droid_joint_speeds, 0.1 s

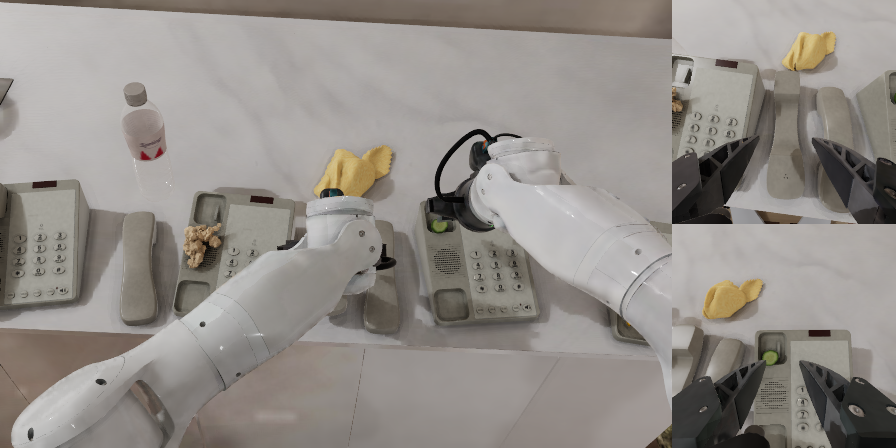R joints -9 -55 -1 -58 108 39 -27, 661 -229 114, 54 3 -84, 6 -100 0, 39. L joints 31 -87 -29 -60 -97 34 67, 594 -25 81, 55 2 -84, 3 -100 0, 62. Camera 24 16 862, 63 -5 -77, -3 -100 5

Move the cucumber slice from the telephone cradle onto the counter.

[-0.01, -0.02, 0.02, -0.05, 0.06, -0.03, -0.11, 0.48, 0.00, 0.00, 0.00, 0.00, 0.00, 0.00, 0.00, 0.16]
